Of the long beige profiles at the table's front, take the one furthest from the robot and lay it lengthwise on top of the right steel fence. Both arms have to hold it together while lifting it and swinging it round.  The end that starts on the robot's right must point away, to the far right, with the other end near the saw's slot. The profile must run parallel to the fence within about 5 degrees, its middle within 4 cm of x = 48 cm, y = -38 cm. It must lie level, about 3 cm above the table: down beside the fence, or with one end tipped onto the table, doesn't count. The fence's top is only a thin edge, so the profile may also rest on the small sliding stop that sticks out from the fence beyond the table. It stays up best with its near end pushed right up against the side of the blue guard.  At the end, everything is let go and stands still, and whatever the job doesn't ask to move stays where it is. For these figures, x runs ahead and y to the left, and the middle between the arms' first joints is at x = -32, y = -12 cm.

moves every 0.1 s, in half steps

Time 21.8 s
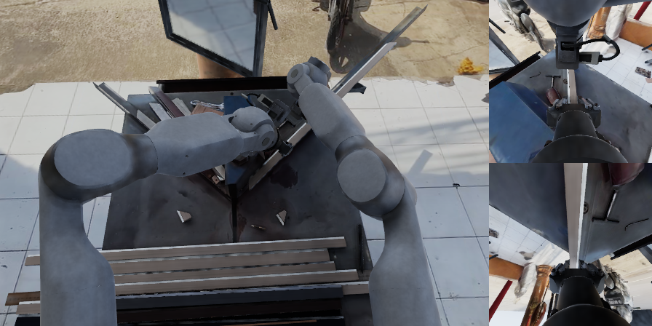C560 R569707424540581544426501567029e557625307 L530706383538584538571499429029e437601304

R495508503 L486514510
R496508501 L486516508
R496508501 L486516508e506498500
R496508501e500516500 L486516508e506498500
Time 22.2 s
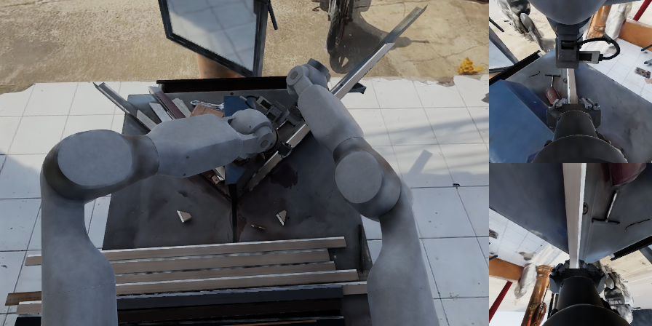C560 R569708425540580544426500567029e556626307 L530708383539584538571499429029e437602304

R496506501e500516500 L486514508
R496506499499502502527 L487510507501500504527
R500502500499502502527 L487506507501500502527
R498500501501500502520 L489504505501498502521
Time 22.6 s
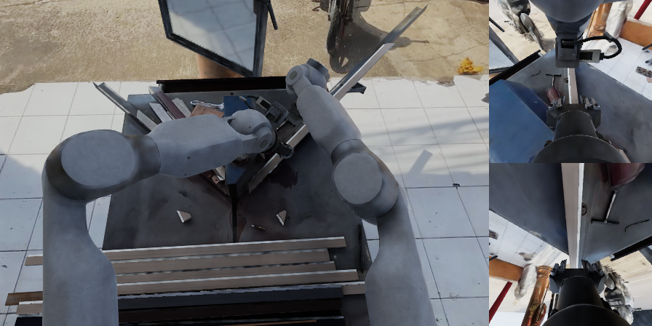C560 R568709425539581543426500567051e555628307 L529709384538584538571500429053e438602304

R500500500500500500506 L490506503501498502506
L492506502
L494506500
L494506500
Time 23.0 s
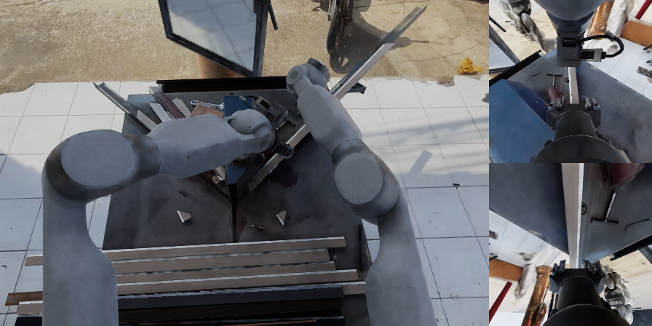C560 R568709425539581543426500567054e555628307 L529709384538584539571500430055e438602304

L494506500
R497488497 L493492498
R497474497 L491478496
R492452494 L486456493
R488440487 L482442488
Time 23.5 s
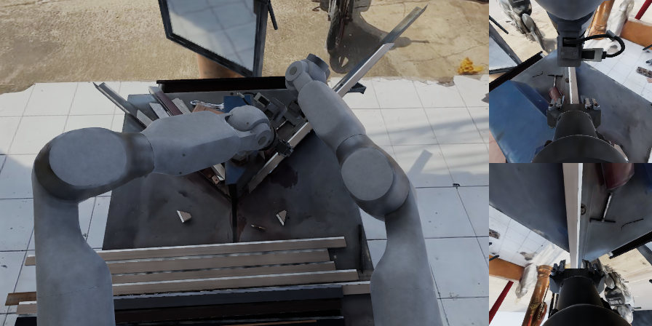C560 R567703423540581543426500568054e558623306 L527704383538584538571500430055e435598302

R475430478502498499535 L475432478500500500535
R468428471500498500535 L469428469500500500535
R475456482499498502525 L480456480501500502525
R491484496501498502508 L494486491501502502507e499478490
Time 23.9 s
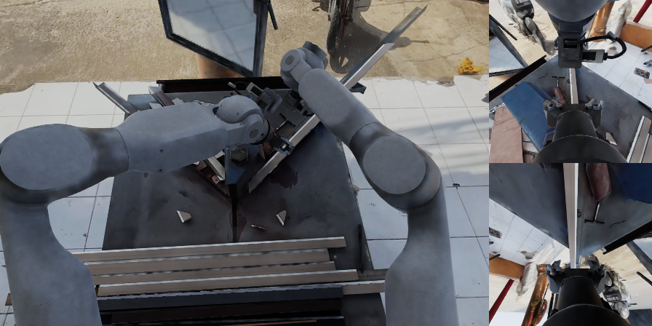C560 R562692420539581544426500567088e563612305 L523692380538584539572500430089e429591298

R503502497 L498504494e507488496
L496502499
R502496501
R503496503
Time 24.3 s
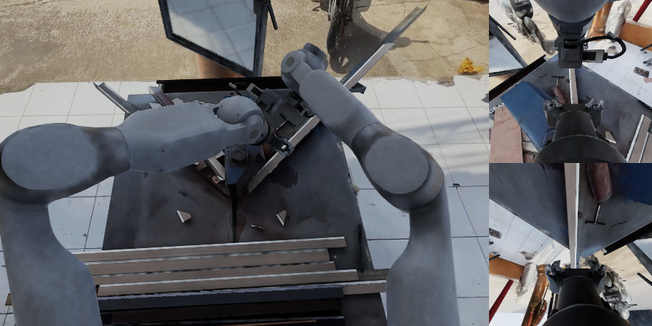C560 R562693419539581543426500567089e564612305 L523693379537584539571501430090e430589298

R503496503
R502496501
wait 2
R502496501
R502496501
hold
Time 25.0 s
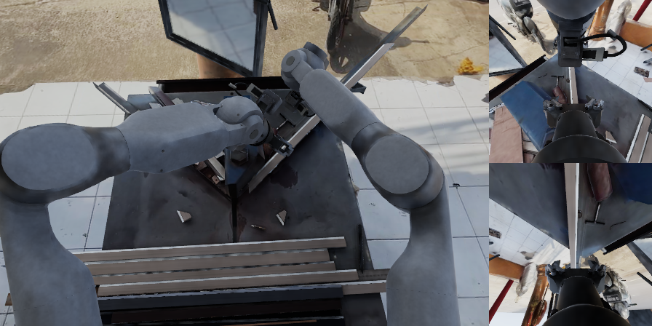C560 R562692419539581544426500567089e564611305 L523693379537584538571501429090e430589298

hold
hold
hold
hold
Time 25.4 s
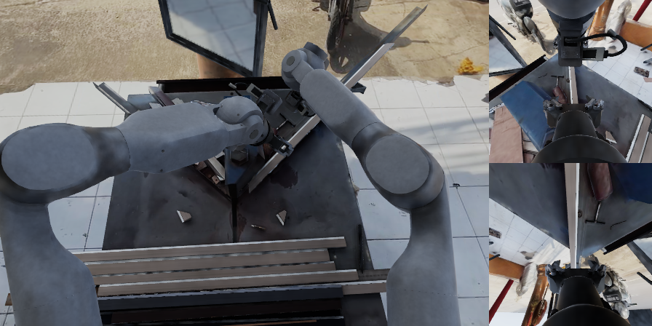C560 R563692419539581544426500567089e564611305 L523693379537584538571501429090e430589298

hold
hold
hold
hold
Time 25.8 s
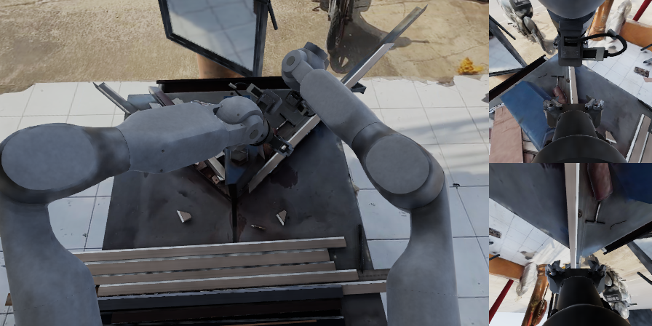C560 R563692419539581544426500567089e564611305 L523693379537584538571501429090e430589298

hold
hold
hold
hold
